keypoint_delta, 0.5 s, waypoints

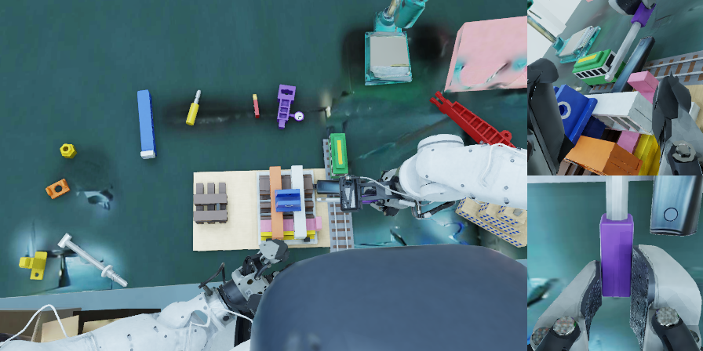R 240 971 208, -25 97 -1, -2 0 100, 16. L 49 915 78, 82 -6 56, 45 66 -60, 49. Camera 1050, 0 97 26, 100 0 0

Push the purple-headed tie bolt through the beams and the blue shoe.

R483505501499501514499501482 L500500500502503497498497503
